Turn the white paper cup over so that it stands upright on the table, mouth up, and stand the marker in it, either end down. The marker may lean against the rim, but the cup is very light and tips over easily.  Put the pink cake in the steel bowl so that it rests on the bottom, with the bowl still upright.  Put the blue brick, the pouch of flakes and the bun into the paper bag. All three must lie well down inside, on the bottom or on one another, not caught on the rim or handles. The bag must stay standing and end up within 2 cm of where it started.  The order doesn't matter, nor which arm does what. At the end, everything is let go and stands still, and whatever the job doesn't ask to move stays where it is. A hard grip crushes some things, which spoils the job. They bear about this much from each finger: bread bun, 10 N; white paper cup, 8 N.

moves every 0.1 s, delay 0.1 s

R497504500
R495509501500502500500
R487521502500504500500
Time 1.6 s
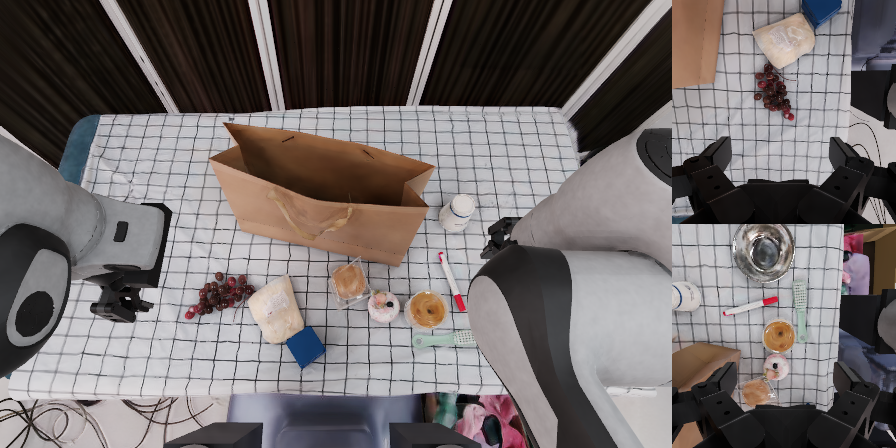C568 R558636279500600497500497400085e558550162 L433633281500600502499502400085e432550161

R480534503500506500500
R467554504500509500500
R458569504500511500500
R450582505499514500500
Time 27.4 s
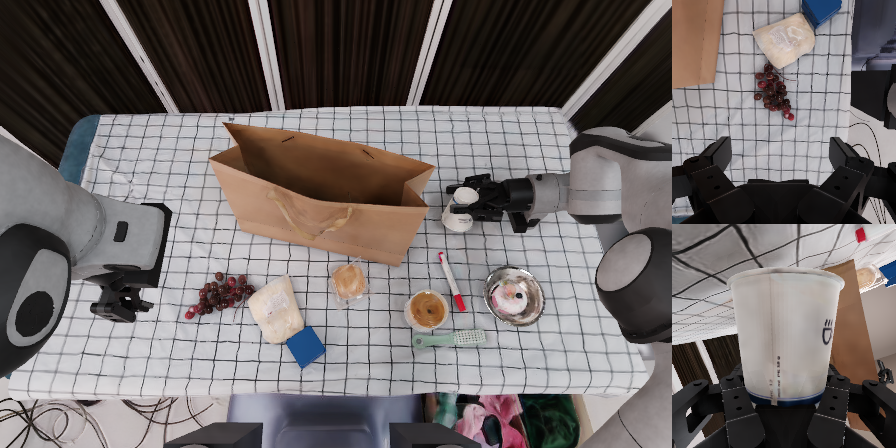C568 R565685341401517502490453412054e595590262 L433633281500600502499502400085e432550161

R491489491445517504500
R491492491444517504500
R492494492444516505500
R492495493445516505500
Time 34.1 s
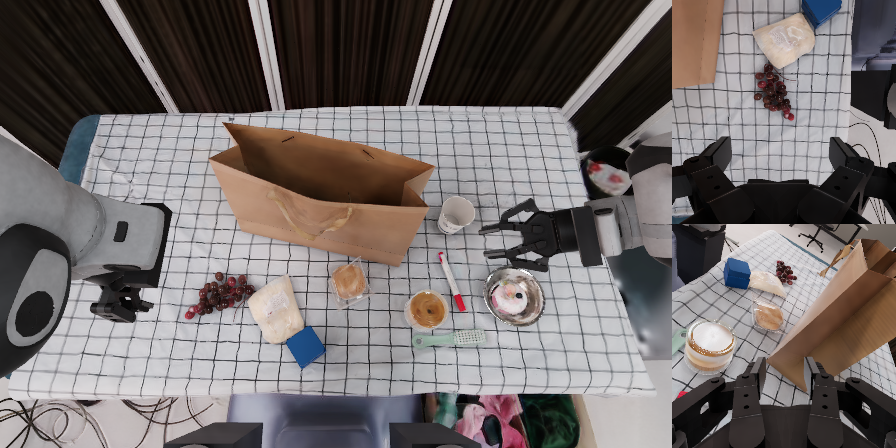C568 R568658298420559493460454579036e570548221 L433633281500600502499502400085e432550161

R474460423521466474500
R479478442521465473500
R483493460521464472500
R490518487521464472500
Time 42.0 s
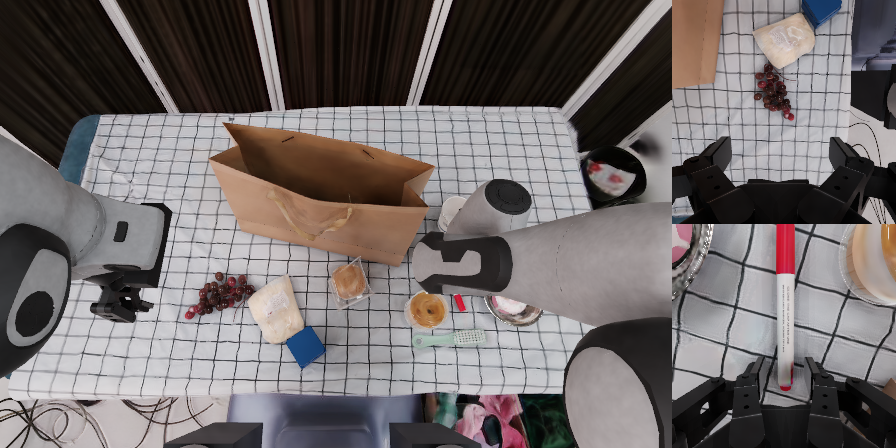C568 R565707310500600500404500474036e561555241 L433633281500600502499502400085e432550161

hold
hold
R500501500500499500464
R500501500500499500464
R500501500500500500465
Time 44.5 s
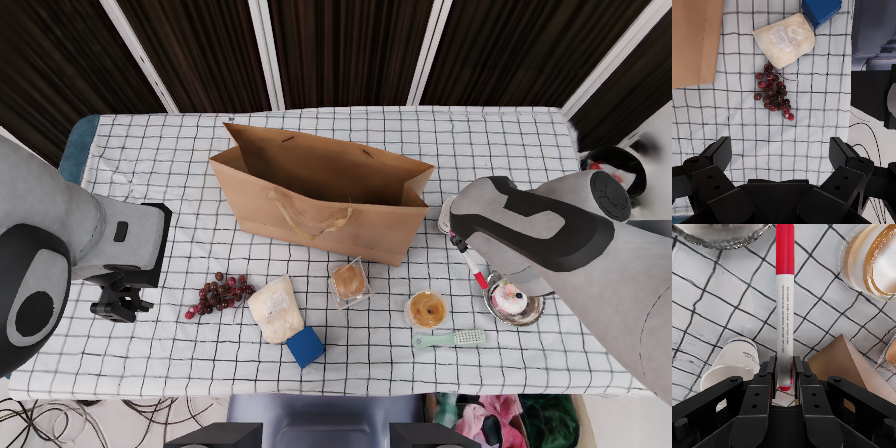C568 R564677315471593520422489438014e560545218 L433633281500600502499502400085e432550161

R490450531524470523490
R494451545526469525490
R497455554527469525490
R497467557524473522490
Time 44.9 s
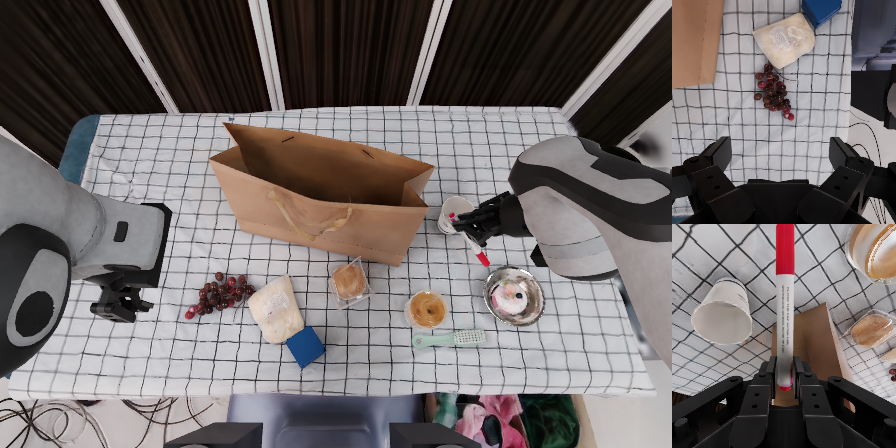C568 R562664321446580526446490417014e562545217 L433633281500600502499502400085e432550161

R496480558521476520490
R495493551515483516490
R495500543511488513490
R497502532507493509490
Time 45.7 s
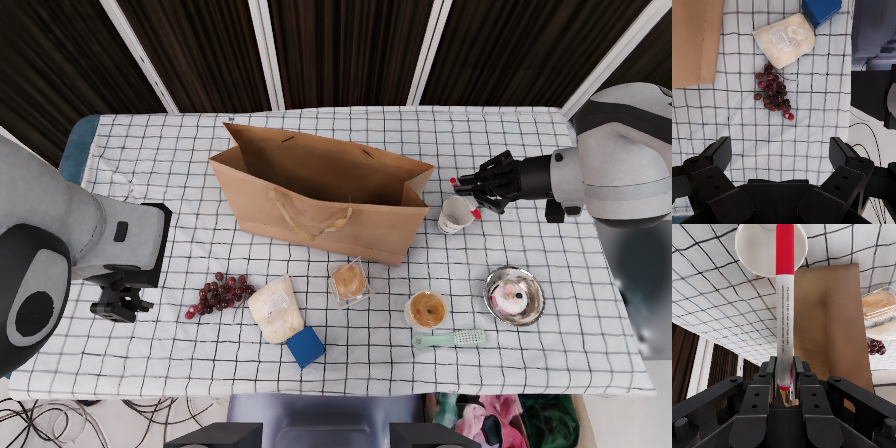C568 R561660334427565523468498405014e570550230 L433633281500600502499502400085e432550161

R498495512504500504490
R499497510503500503490
R500500508
R500502505
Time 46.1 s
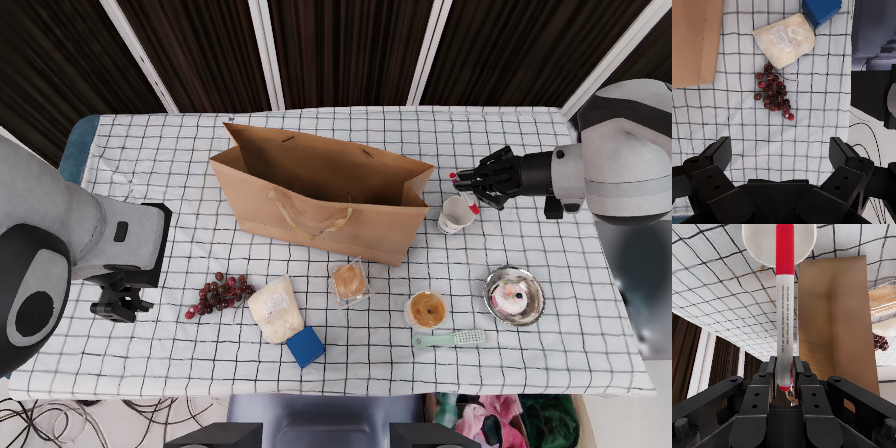C568 R561658337426562525468500405014e571550230 L433633281500600502499502400085e432550161

R500502502
hold
hold
hold
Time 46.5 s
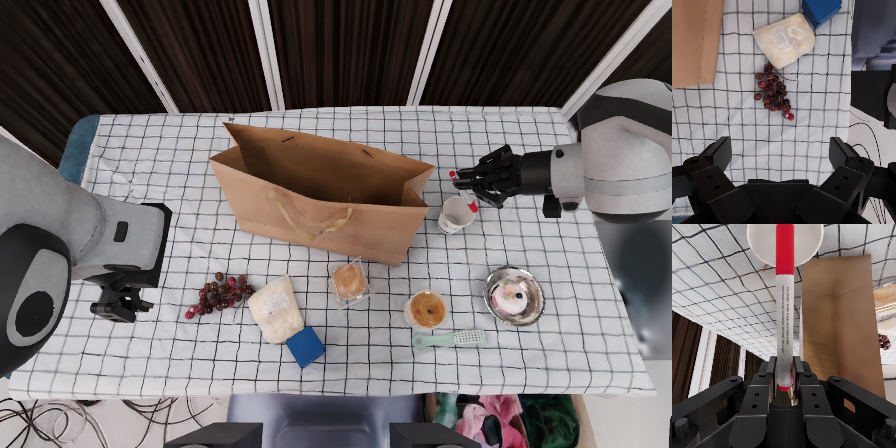C568 R561659338425562525468500405014e571551231 L433633281500600502499502400085e432550161

hold
hold
hold
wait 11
R499501498
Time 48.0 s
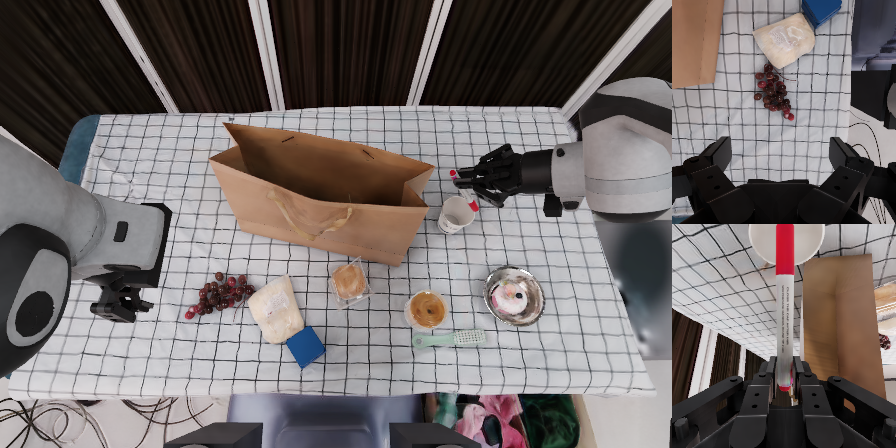C568 R561658338425562525469500405014e571550231 L433633281500600502499502400085e432550161

R499502498
R500502498
R500501499
hold
hold
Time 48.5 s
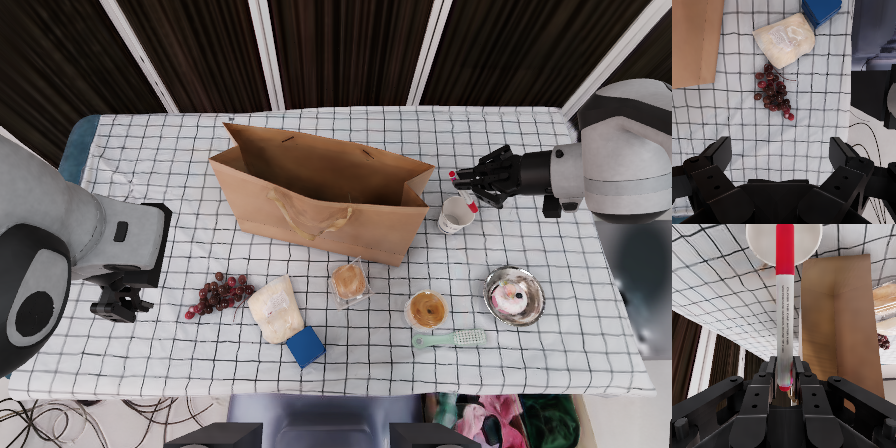C568 R561658337425562525469500405014e571550231 L433633281500600502499502400085e432550161

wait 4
R501500501500501502490
R501500502499501504490
R503498504499501510490
R504496506498501515490
R507497510498501520490
R511499515498502523490
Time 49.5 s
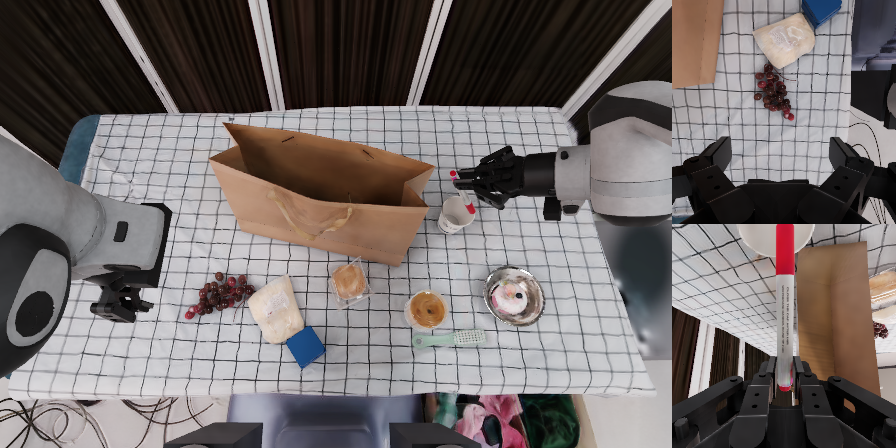C568 R560656336420554525467495406014e573551232 L433633281500600502499502400085e432550161

R513502519498502525490
R514505521497502526490
R516514523496502525490
R518521524494502524490
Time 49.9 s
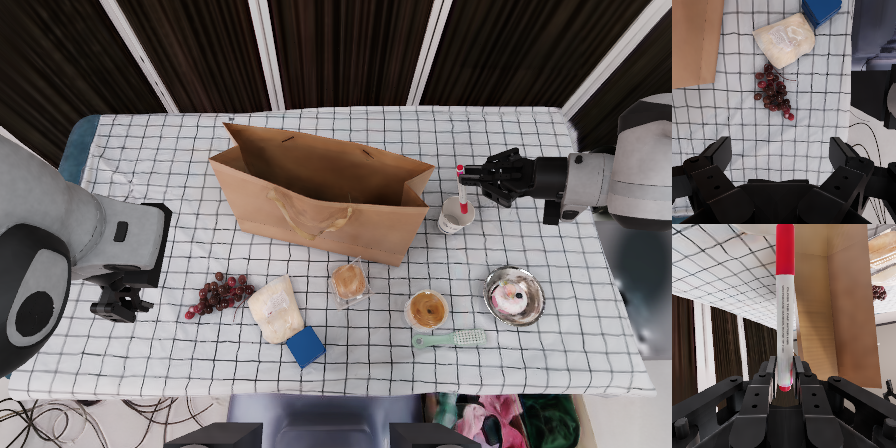C568 R563655339409532527467483407014e581558239 L433633281500600502499502400085e432550161

R519531523491502520490
R519538521490501518490
R516543517491501514490
R513541514492500511490
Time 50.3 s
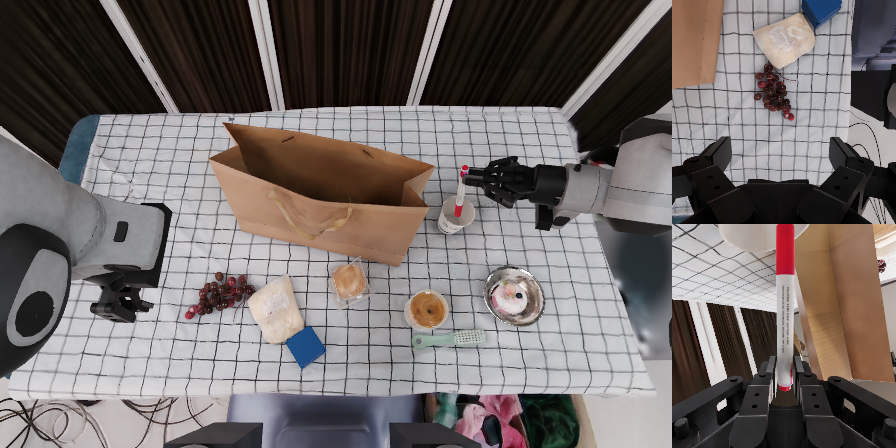C568 R567663341406522526468471410014e588566247 L433633281500600502499502400085e432550161

R510532512495500508490
R508526510496500507490
R507521509496500506490
R507518507496500505490
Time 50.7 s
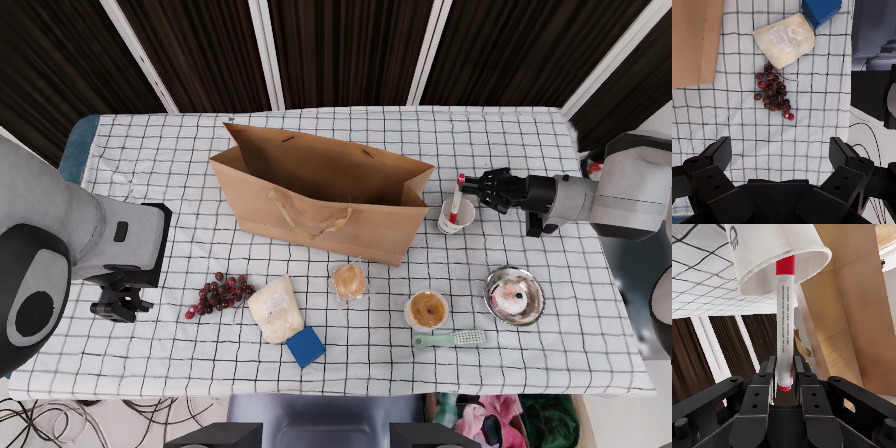C568 R568673342405519525469465412014e592573252 L433633281500600502499502400085e432550161

R507516506497500505490
R507515506498500504490
R507515505498500504490
R507514505498500504490
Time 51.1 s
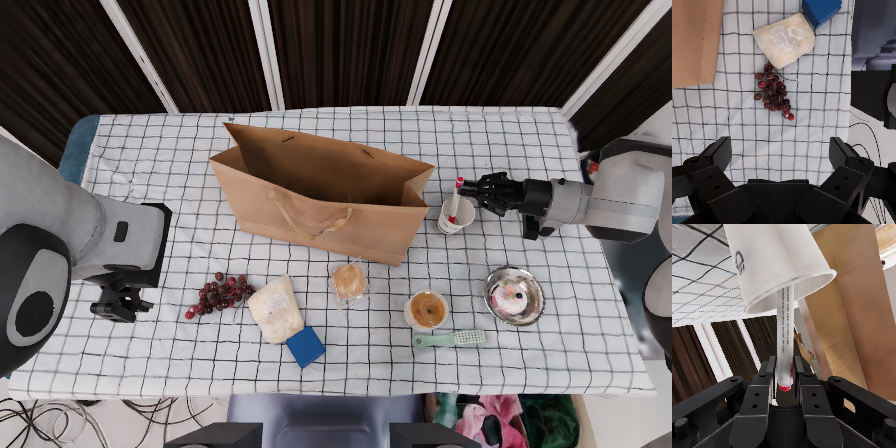C568 R569676342405519525469462413014e593576254 L433633281500600502499502400085e432550161

R506514505498500504490
R506513506498499504490
R506512506498499504490
R505510506498499504490
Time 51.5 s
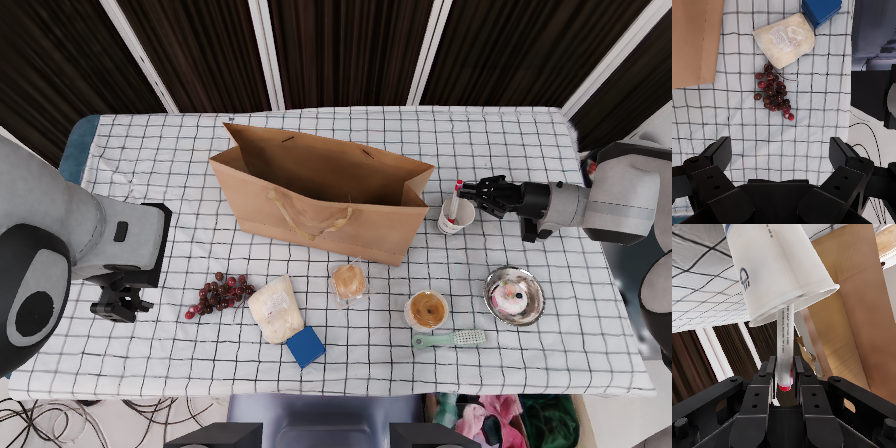C568 R569678342405518525469461413014e594577254 L433633281500600502499502400085e432550161

R505508505499499503490
R505507504499499503490
R505506504
R505505504
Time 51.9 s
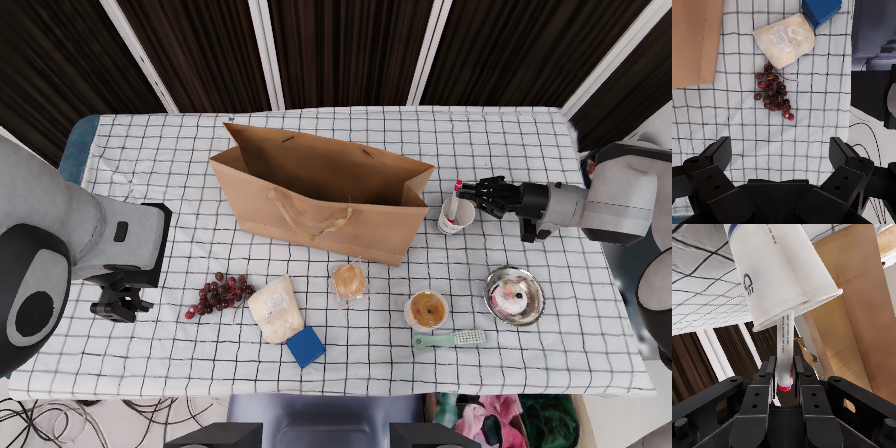C568 R569679342405518525469460414014e594578255 L433633281500600502499502400085e432550161

R505505504
R504506504
R503505502
R502504501
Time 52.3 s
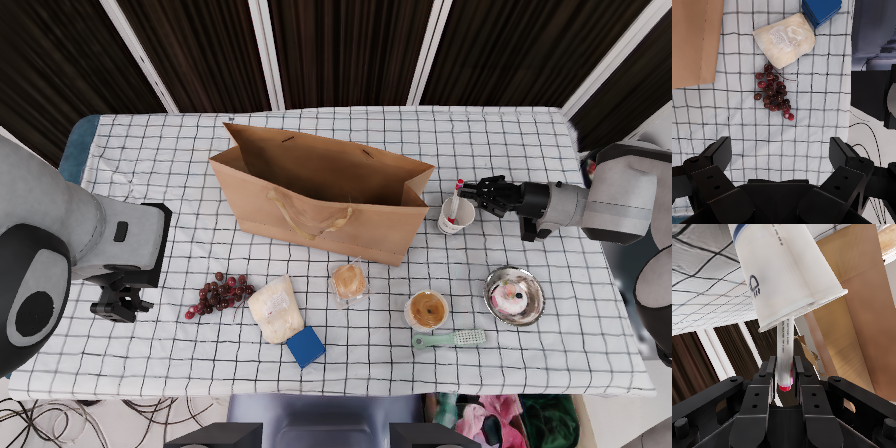C568 R570680343405516525470459414014e595580256 L433633281500600502499502400085e432550161

hold
R499498499
R498497499
R498497499
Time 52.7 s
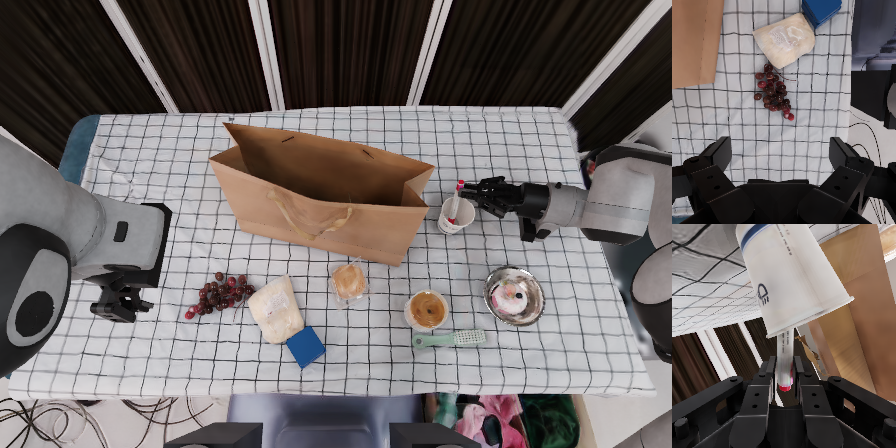C568 R571681344404515525471459414014e596582256 L433633281500600502499502400085e432550161

R498498498
R499498498
R500499498
R500499498
R500499498
R500498499
R499499499
R499499498
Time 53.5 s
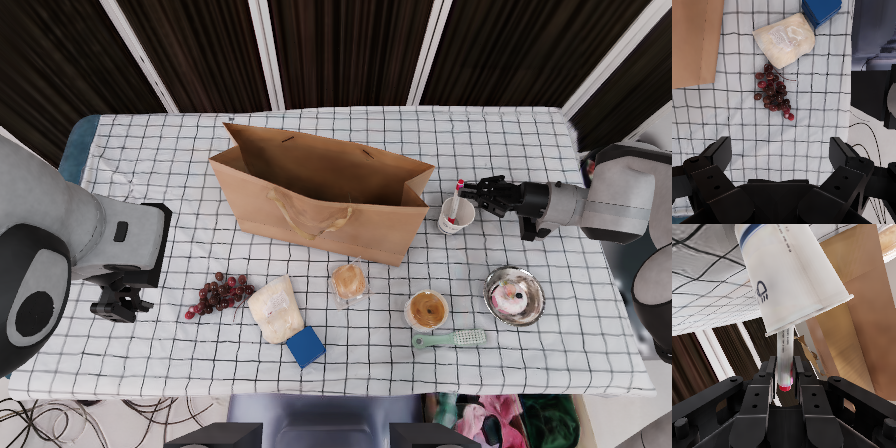C568 R571681344404515524472459413014e596582256 L433633281500600502499502400085e432550161

R499500498
R499500498
hold
hold
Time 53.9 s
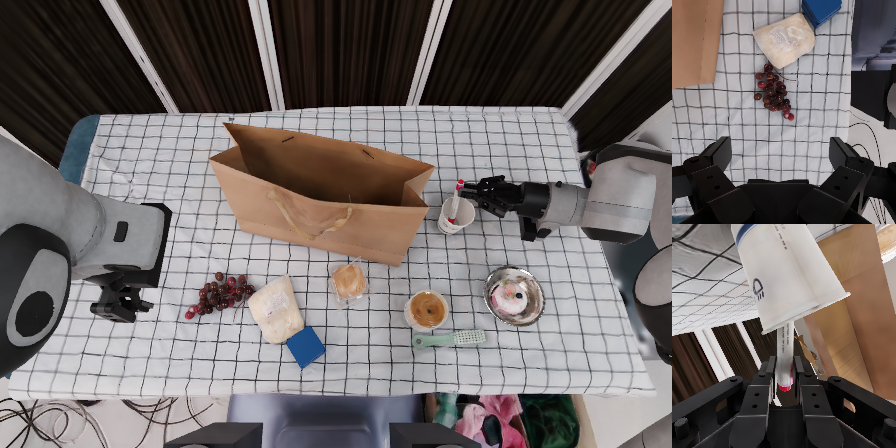C568 R570680343404515524472459413014e596581256 L433633281500600502499502400085e432550161

hold
hold
hold
R500501501501500500533 L499499500499498499500
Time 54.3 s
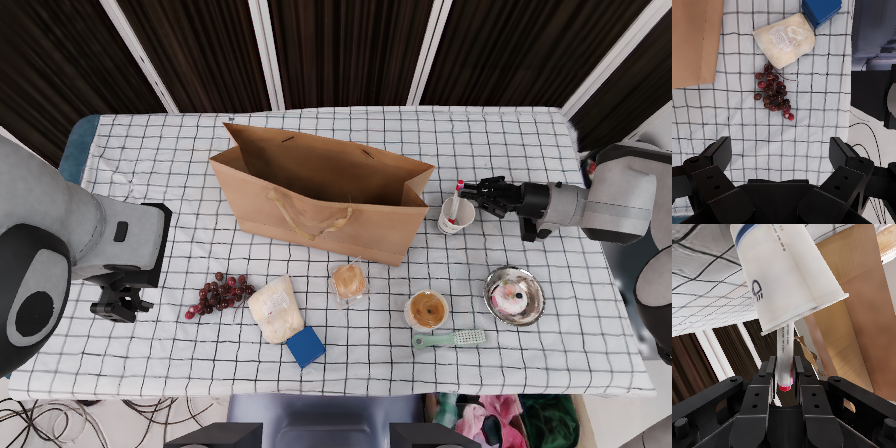C568 R570680343404516524471459414014e596581256 L433633281500600502499502400085e432550161

R500501501501500500533 L497498500498496499500
R500501501501500500533 L493496500496491497476
R500501501501500500524 L490493500494486495476
R502500500501500500512 L485488502490478493477
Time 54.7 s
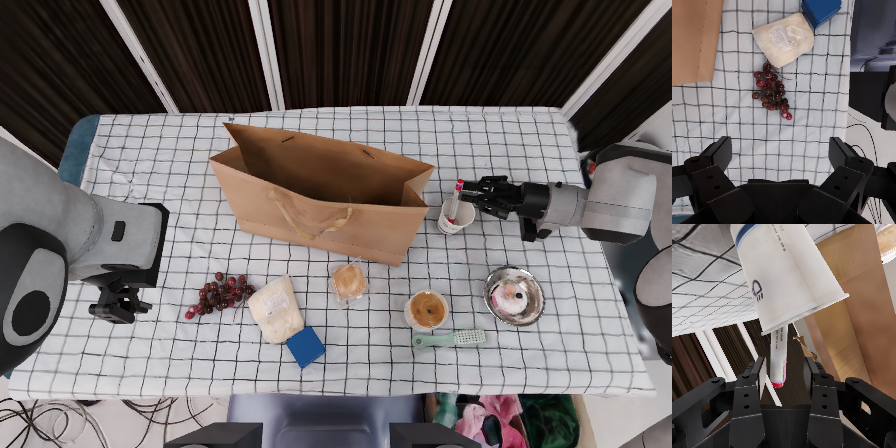C568 R570680343404516524471459414047e596581256 L431633280502600500507499400065e433550162

R505499499 L483484505487473490492
R513498496 L479481507484466488500
R520496494 L475480510481462487500
R530488490 L474480511480460486500
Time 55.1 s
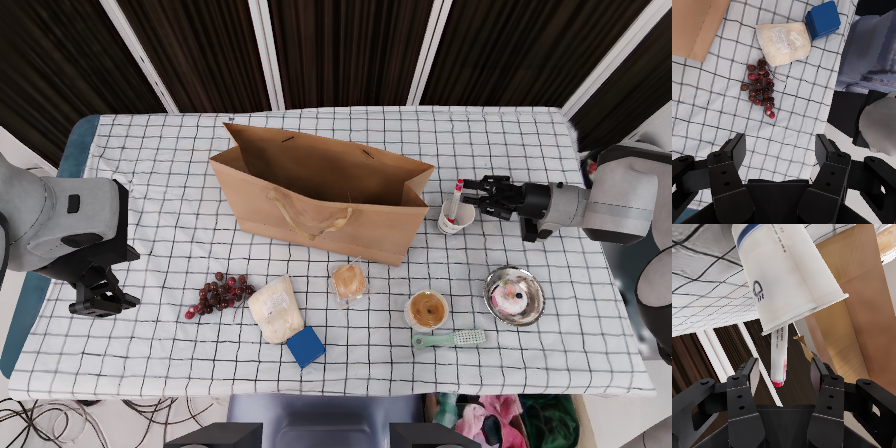C568 R573680342405516525470459414047e597580255 L424628278515598489538484409061e434547169

R536481488 L473480512479460486500
R538466487 L473479513479459485500
R538454487502497500500 L473478512479459485500
R530438490503494499538 L475479512481461486500
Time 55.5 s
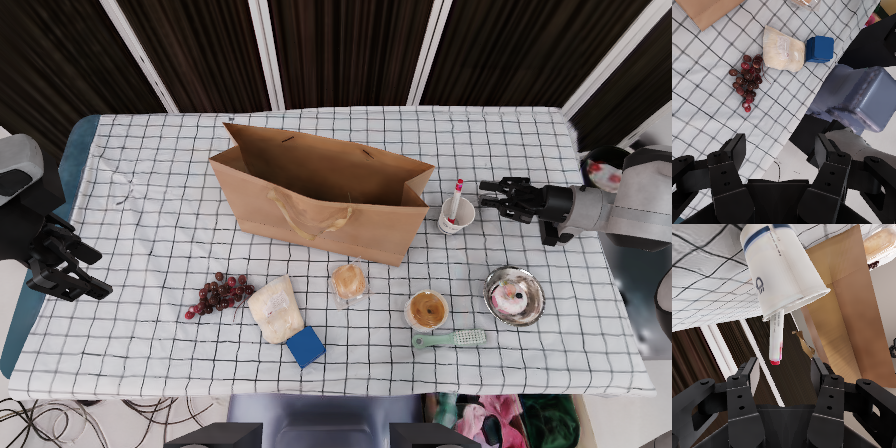C568 R582674339405516526470461413047e599578251 L417623279532593481564464432061e433544179

R523426492505491498538 L477480511482464488500
R514415495508488496537 L481483511485470490500
R508409496511485495525 L486485510487475491500
R502408496513482494513 L491488509490482493500
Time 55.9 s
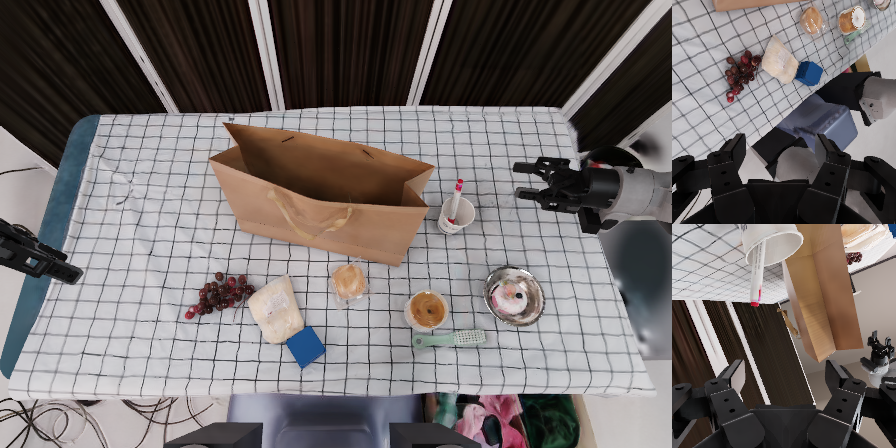C568 R588647337403518517479472406084e596570245 L409618280549585481577448464061e431543187

R499410495515480494500 L494490508493487494500
R489421492516479493500 L497493507495492496500
R481432488517479493500 L499494507497495497500
R466451481518478493500 L501495506497497498500
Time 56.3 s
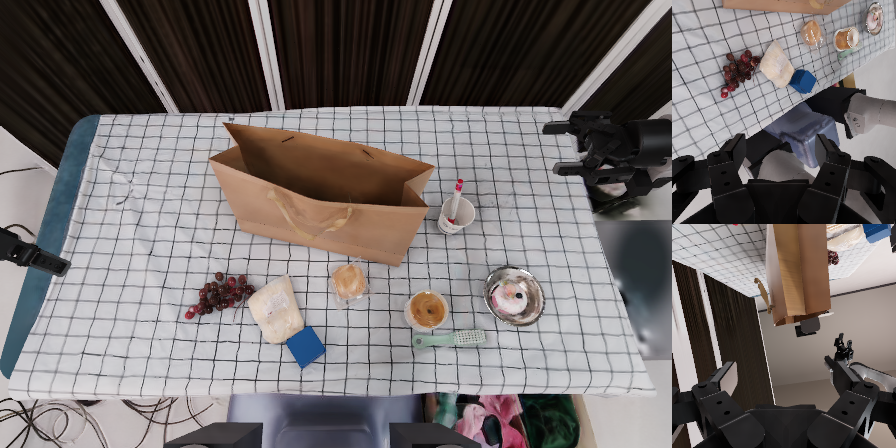C568 R586623335403523503493486401085e592563241 L408617281552583482578445471061e430542189

R454464474519477494500 L501495506498497498500
R438480465519477494500 L501495506498497498500
R427491458519477494500 L501496506498498498500
R419498451519478494500 L500497505
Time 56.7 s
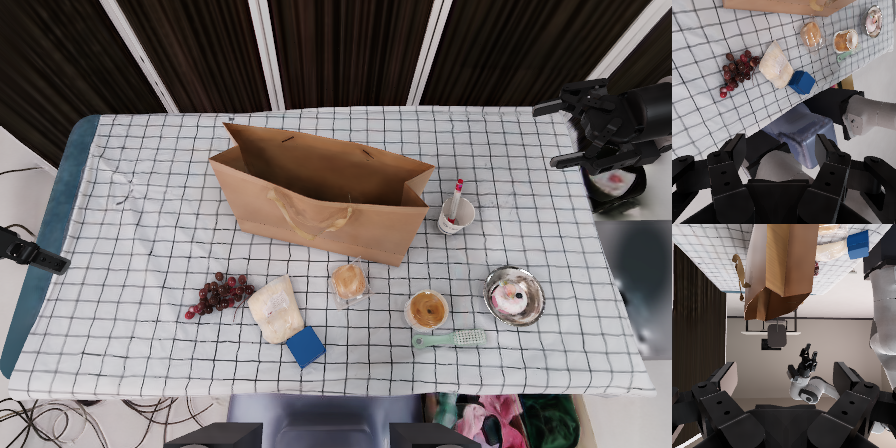C568 R571614328406531486516505401085e584557236 L408616281553583482578444473061e430542190

R416502448520479494500 L500498504
R415503447520481493500 L500499503
R416503446520481493500
R418503446521481492500
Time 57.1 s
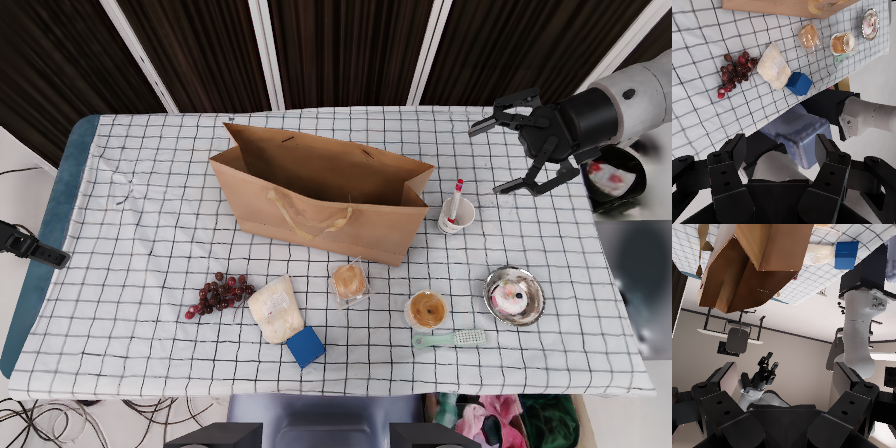C568 R544614315412539473538521410085e570549226 L408616282554582481578443474061e429542192

R419503446521481492500
R420503448521481492500
R421503448521480493500
R422503450522480493500
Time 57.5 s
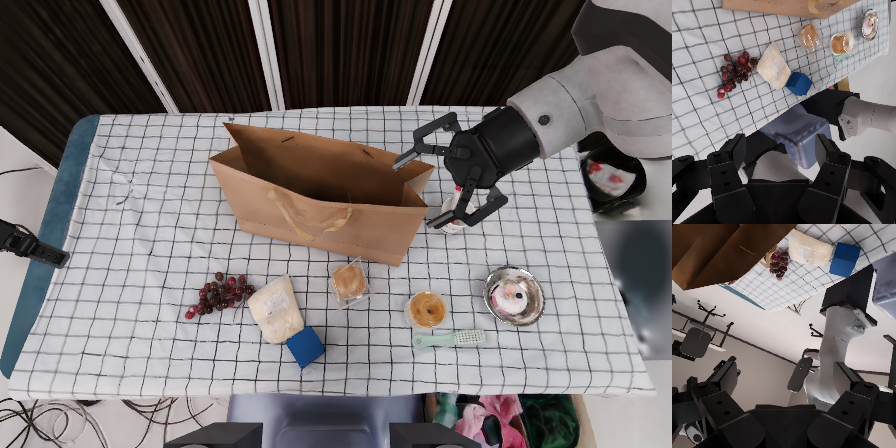C568 R518614300423552464557534425085e557544212 L408616282554582481578443474061e429542192

R422502451522480494500
R422501453522481494500
R421500454521481495500
R426506459521481496500
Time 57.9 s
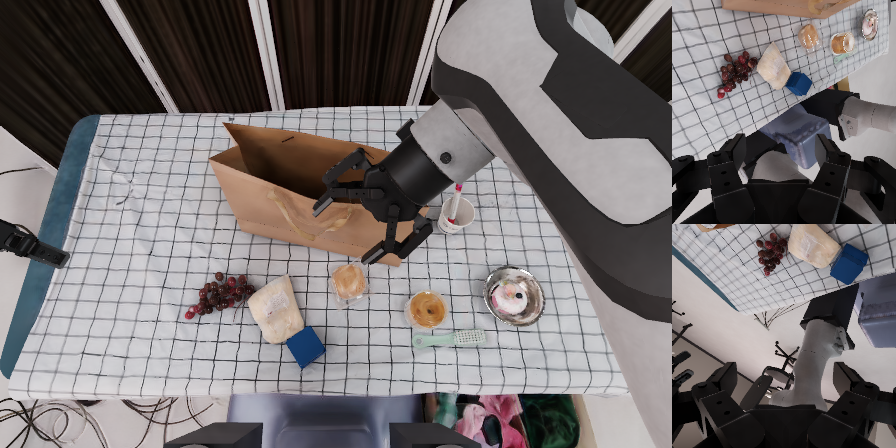C568 R494616286437567461575540448085e548543197 L408616282554582481578443474061e429542192

R432513463520481497500
R446528471520480498500
R458541478519480499500
R474559486518480498500
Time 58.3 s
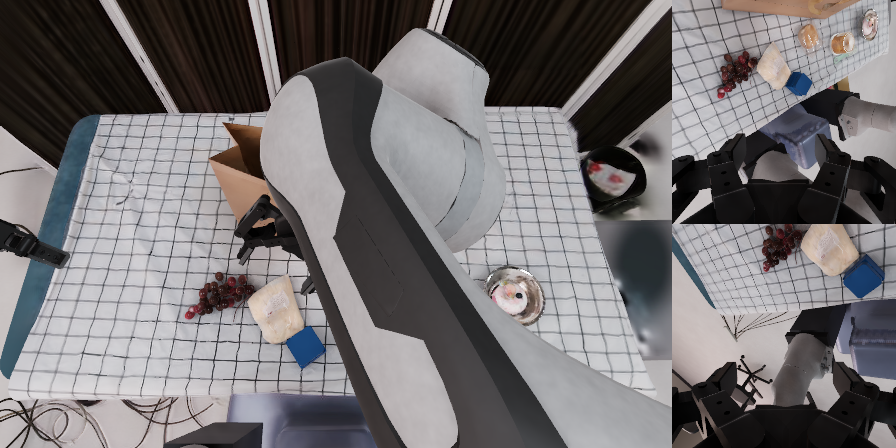C568 R475624276450579465586543474085e544544188 L408616282554582481578443474061e429542192

R487573492517479497500
R495584496517478496500
R497590499516477496500
R496593500515477496500
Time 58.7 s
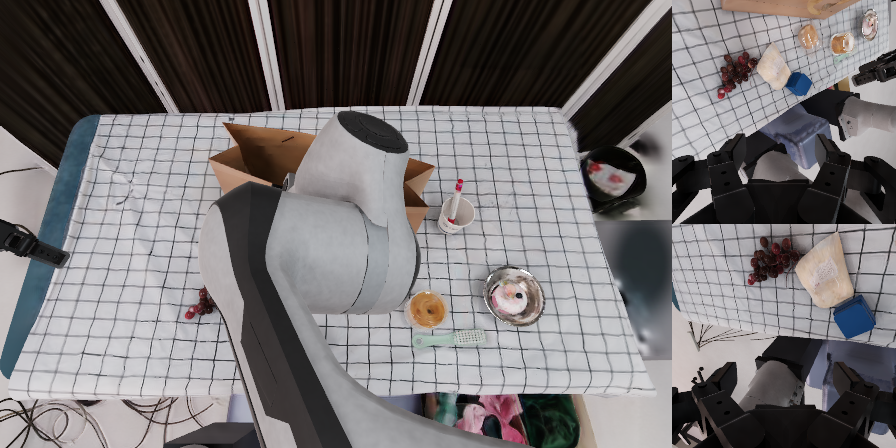C568 R474651274464590476593538504085e542544191 L408616282554582481578443474061e429542192

R493595500514477496500 L500502499
R491591500513478497500 L500502499
R489587499511479497500 L500502499
R488574499508482499500 L500502499
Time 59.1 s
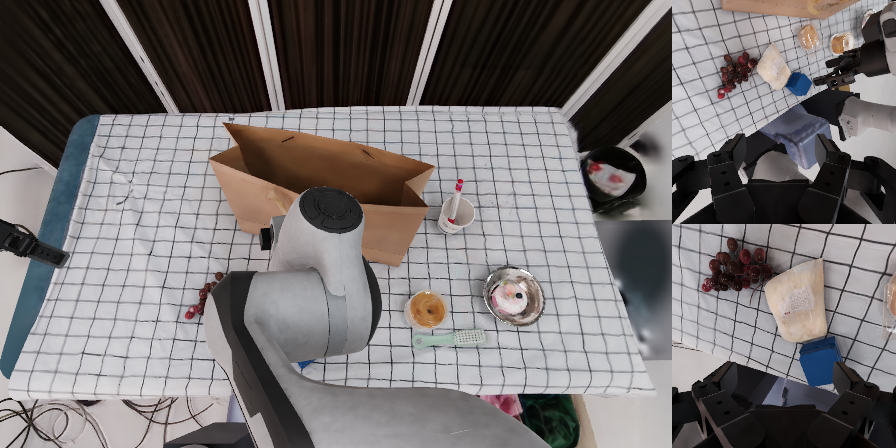C568 R476674274476596487592527527085e543544204 L408616282554582481578443474061e429542192

R486563499505485500500
R486546499502491502500
R487533500500495502500
R490520501
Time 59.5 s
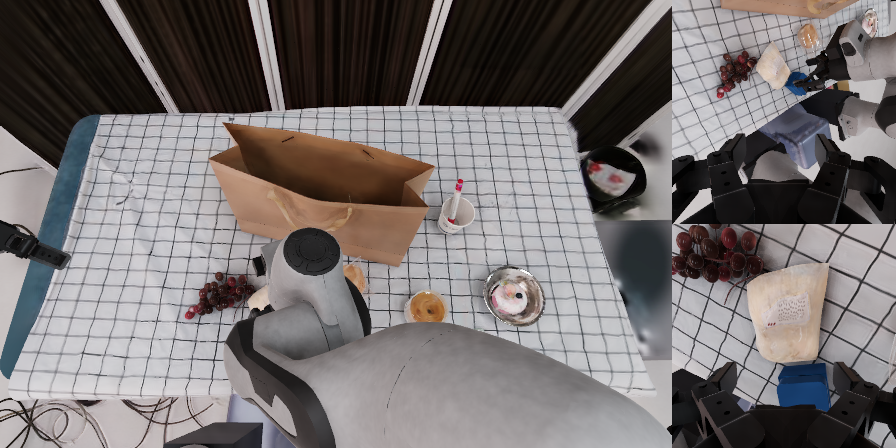C568 R474690274479597490587523543085e544547221 L408616282554582481578443474061e429542192

R493511501
R493506502
R493504502
R493504502
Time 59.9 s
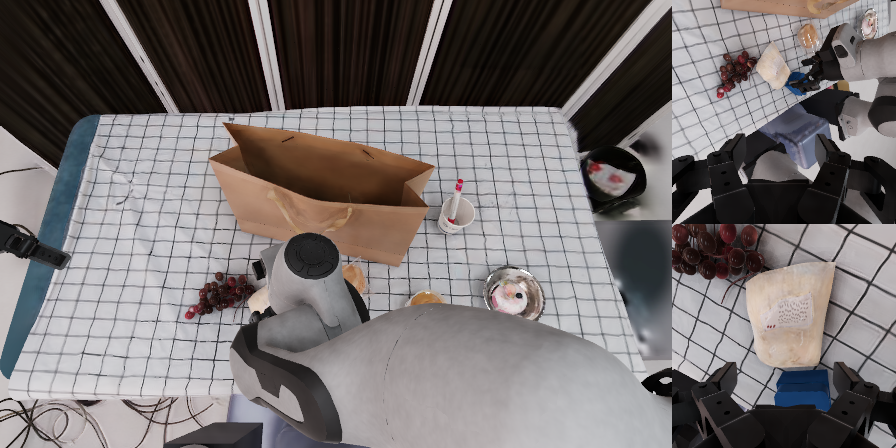C568 R474691274478597490587524543085e544548225 L408616282554582481578443474061e429542192

R494504502
R494503502
R494503501
R495503501
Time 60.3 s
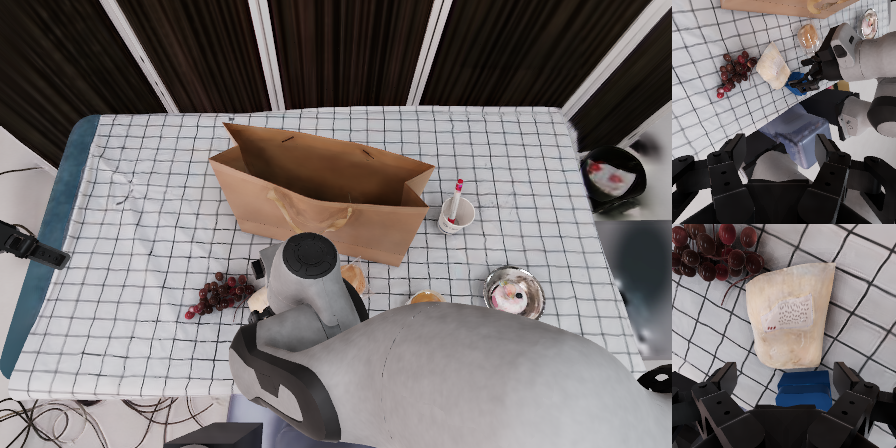C568 R473692274478597490588524542085e544548226 L408616282554582481578443474061e429542192

R497502500
hold
hold
hold
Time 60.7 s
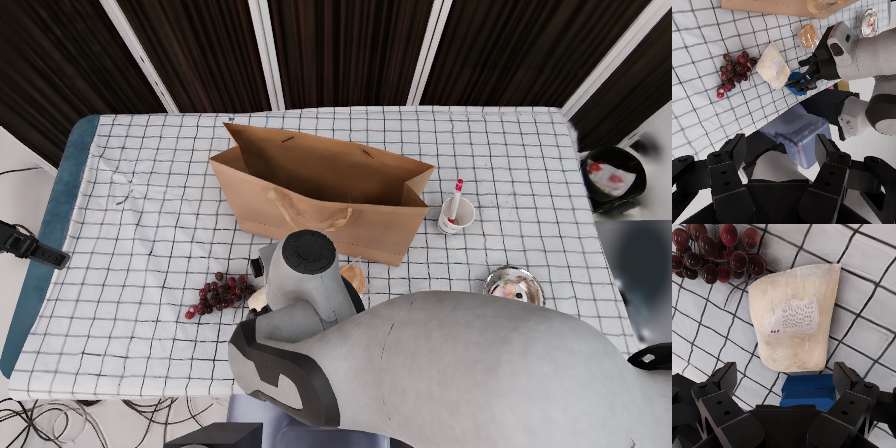C568 R472693274477597489588525541085e544549228 L408616282554582481578443474061e429542192

R501498500
R501498500
R502498500
R502499500
R502499500
R502499500
R502499500
R502499500
R502499500
R502499500
R502499500
R502499500
R502511500
R502523500
R502532499
R498538497
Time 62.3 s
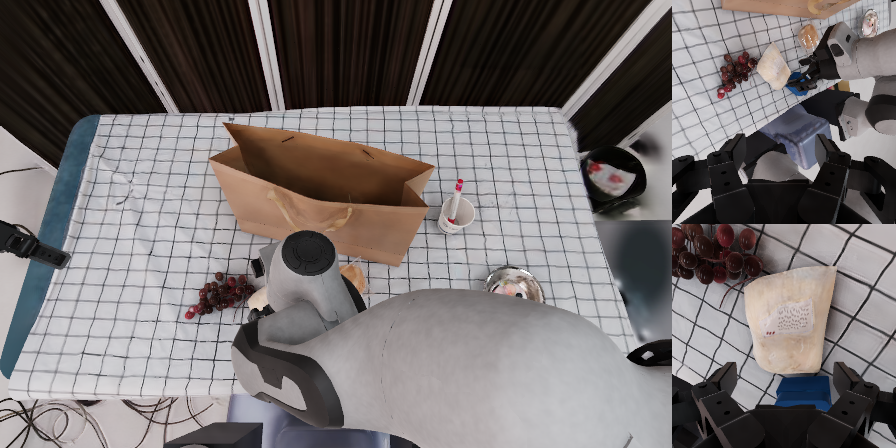C568 R474694275479597491587523543085e543550230 L408616282554582481578443474061e429542192

R495534495498502501500
R493532495497502502500
R493528497498502502500
R493521499498502501500
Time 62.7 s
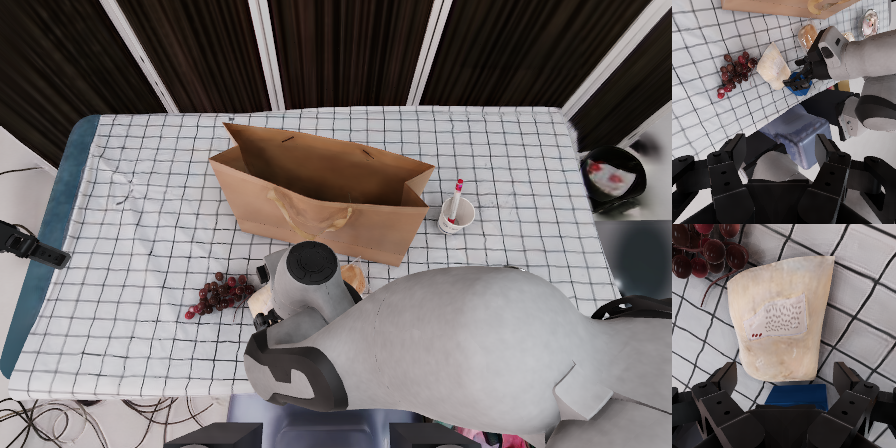C568 R474702274479597491587523543085e542553236 L408616282554582481578443474061e429542192

R494520500
R493518500
R493516501
R491514500
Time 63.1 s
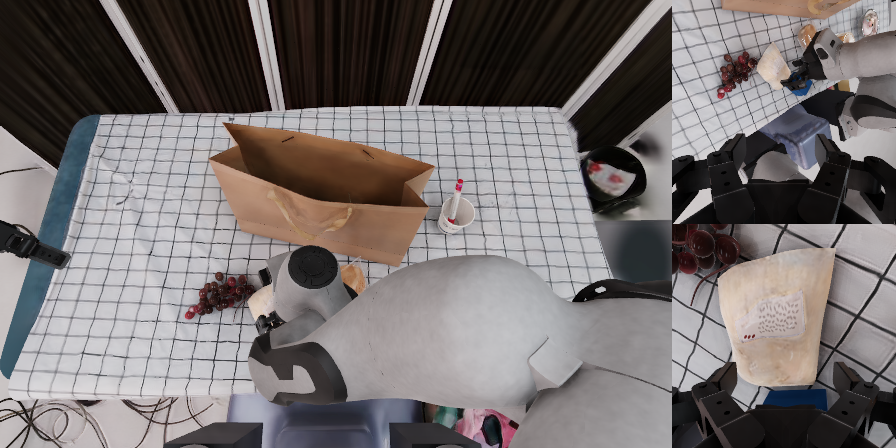C568 R475705274480597491588523543085e541555238 L408616282554582481578443474061e429542192

R490513500
R489511499
R488510499
R489511499499501500500
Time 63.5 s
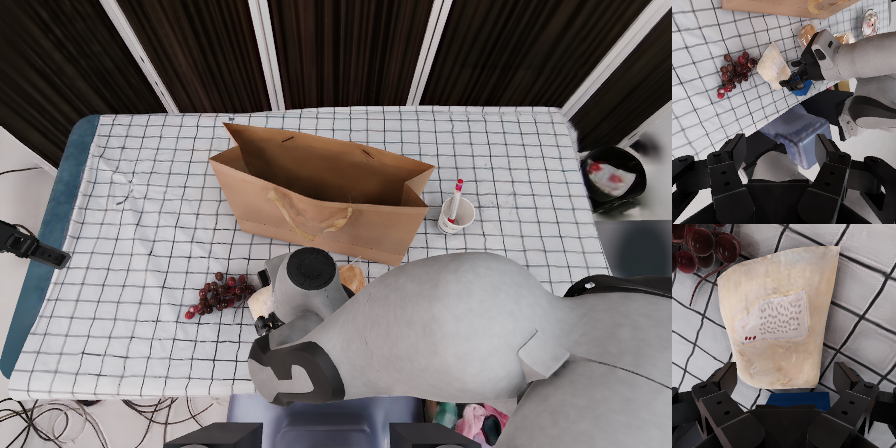C568 R474706273479597490588523543085e540555239 L408616282554582481578443474061e429542192

R491511500500501499500
R492512501501502496500
R493513501502502494500
R493512500502502493500
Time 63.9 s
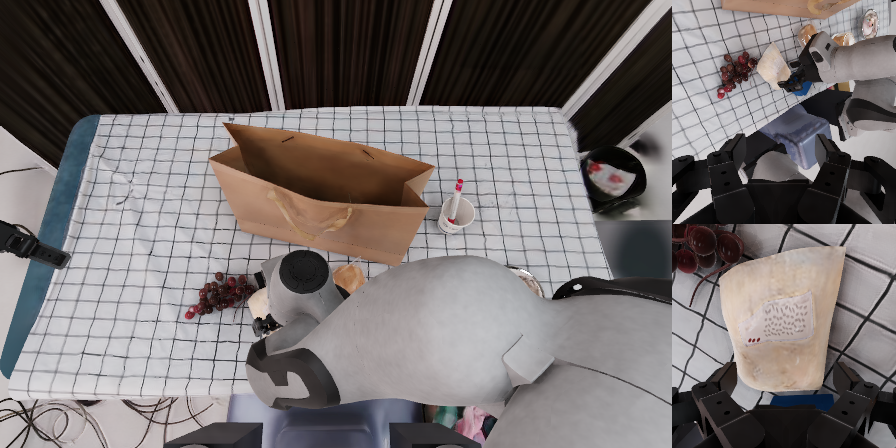C568 R473707273483598492588519543085e537556238 L408616282554582481578443474061e429542192

R494511500503501492500
R495509500501501494500
R498507500500501496500
R499505501
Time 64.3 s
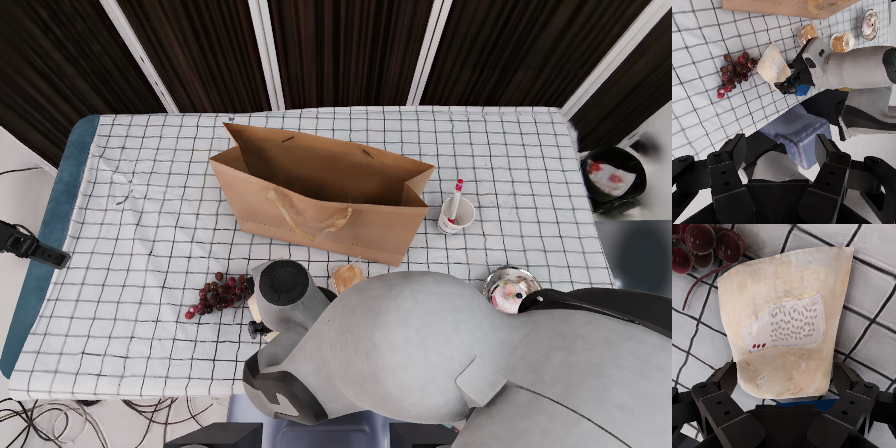C568 R471708273488599496589513544085e532556236 L408616282554582481578443474061e429542192

R501505502
R502505502
R501505501
R500505501
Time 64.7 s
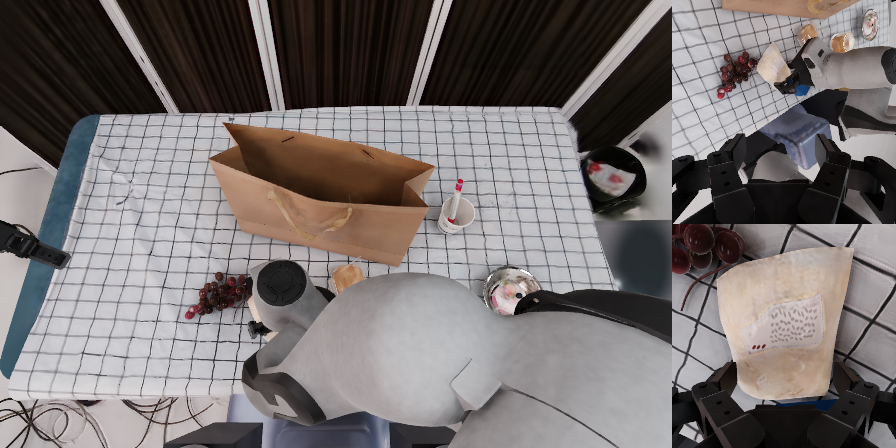C568 R472709273489599496589512543085e532556236 L408616282554582481578443474061e429542192

R498504500
R498504500
R498504500
R498504500
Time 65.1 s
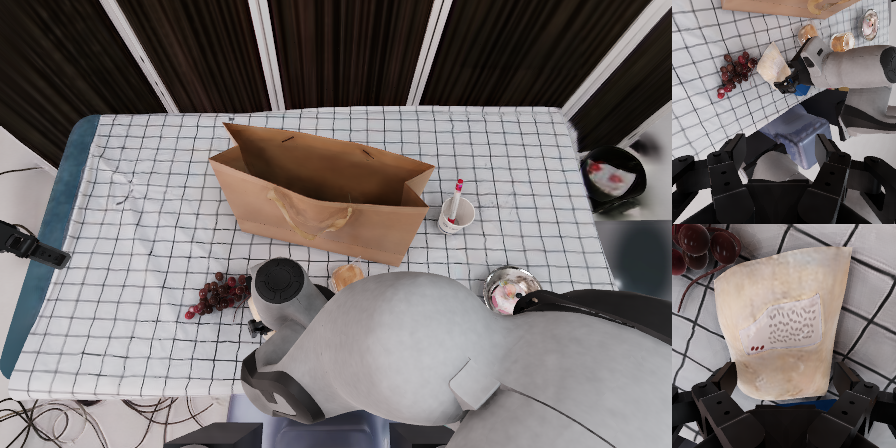C568 R472709273490599495590511542085e532556236 L408616282554582481578443474061e429542192

R499503500
R500502500
hold
hold
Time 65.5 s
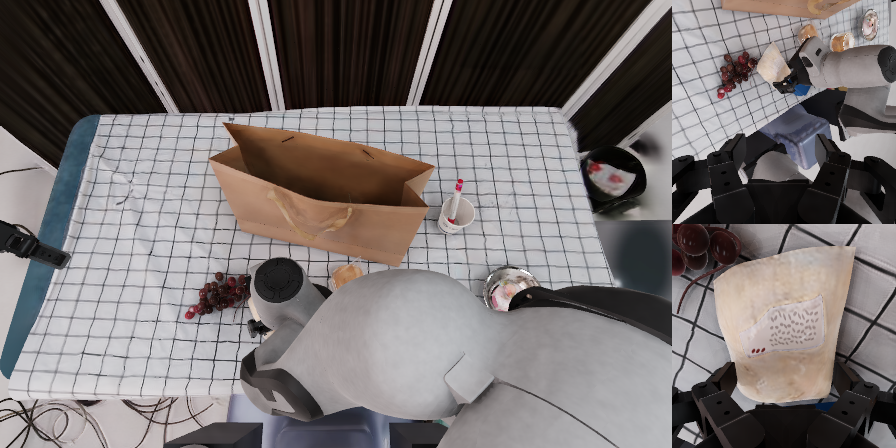C568 R472710273490599495590512542085e531557237 L408616282554582481578443474061e429542192

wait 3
R500500500500500500475
R500500500500500500475
R500500500500500500476
R500501498500500500480
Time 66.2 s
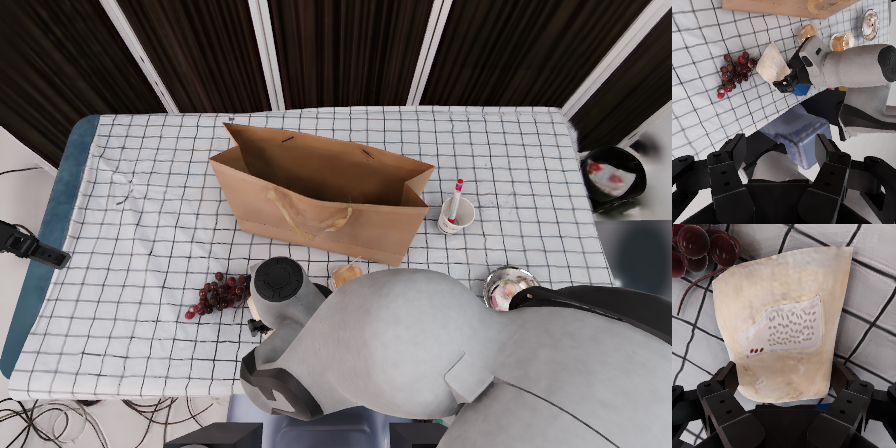C568 R471709274490599495590512542080e531557237 L408616282554582481578443474061e429542192

R500501498500500500480
R500501498500500500480
R500501498
R500501498
R500501498
R500501498
R500501498
R500501498
R500499498
R500496498
R500489498
R500481498
R500474498
R501467498
R502466500
R503467500
